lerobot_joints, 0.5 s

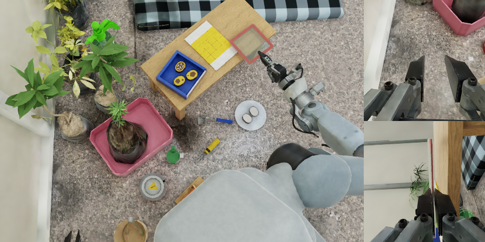R joints 75 -48 -143 76 133 -13 -49, 334 -553 263, 100 -6 -1, -1 0 -100, 4. L joints 48 10 55 -119 -56 -19 -6, 271 314 250, 58 -41 -71, -58 -82 0, 23. Camera 96 18 1436, 19 -16 -97, -65 -76 0
{"right_j1.pos": 74.6, "right_j2.pos": -48.1, "right_j3.pos": -142.6, "right_j4.pos": 76.0, "right_j5.pos": 132.6, "right_j6.pos": -12.6, "right_j7.pos": -49.0, "right_grip.pos": 4, "left_j1.pos": 47.6, "left_j2.pos": 10.2, "left_j3.pos": 54.7, "left_j4.pos": -119.2, "left_j5.pos": -56.2, "left_j6.pos": -18.7, "left_j7.pos": -6.0, "left_grip.pos": 23}

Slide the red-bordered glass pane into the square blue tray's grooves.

{"right_j1.pos": 66.5, "right_j2.pos": -49.3, "right_j3.pos": -140.6, "right_j4.pos": 87.2, "right_j5.pos": 128.7, "right_j6.pos": -10.5, "right_j7.pos": -47.0, "right_grip.pos": 0, "left_j1.pos": 47.6, "left_j2.pos": 10.2, "left_j3.pos": 54.7, "left_j4.pos": -119.2, "left_j5.pos": -56.2, "left_j6.pos": -18.7, "left_j7.pos": -6.0, "left_grip.pos": 23}
